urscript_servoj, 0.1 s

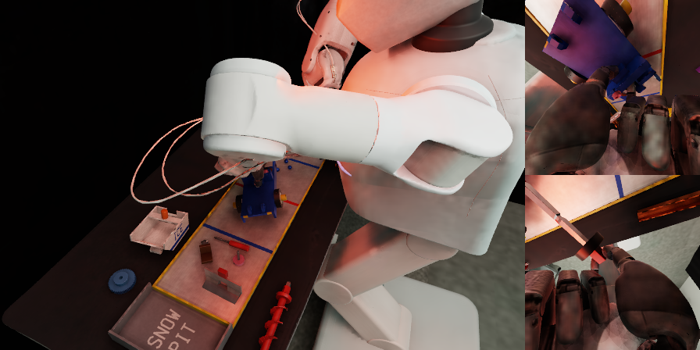R joints 132 -33 -70 126 -145 -38 13, 202 -113 140, 5 12 -99, 29 -95 -10, 15, tips -48 -82 194, -47 -106 196, -28 -77 96, -8 -81 90, 9 -89 81. L joints 117 -27 -55 105 -115 -15 4, 367 30 95, 17 -1 -99, 34 -94 7, 25, tips -52 76 195, -50 110 195, -29 79 95, -10 81 92, 9 87 82. Camera 94 682 765, 27 -68 -68, -93 -36 0
servoj([2.3110, -0.5756, -1.2294, 2.1917, -2.5237, -0.6575, 0.2217]) # right
rq_move(215) # right
set_thumb([-0.048, -0.082, 0.194]) # right
set_index([-0.047, -0.106, 0.196]) # right
set_middle([-0.028, -0.077, 0.096]) # right
set_ring([-0.008, -0.081, 0.090]) # right
set_little([0.009, -0.089, 0.081]) # right
servoj([2.0474, -0.4747, -0.9540, 1.8331, -2.0081, -0.2638, 0.0664]) # left
rq_move(190) # left
set_thumb([-0.052, 0.076, 0.195]) # left
set_index([-0.050, 0.110, 0.195]) # left
set_middle([-0.029, 0.079, 0.095]) # left
set_ring([-0.010, 0.081, 0.092]) # left
set_little([0.009, 0.087, 0.082]) # left

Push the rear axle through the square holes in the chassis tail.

servoj([2.2861, -0.5744, -1.2236, 2.1843, -2.5404, -0.6555, 0.2068]) # right
rq_move(255) # right
set_index([-0.047, -0.105, 0.195]) # right
rq_move(255) # left
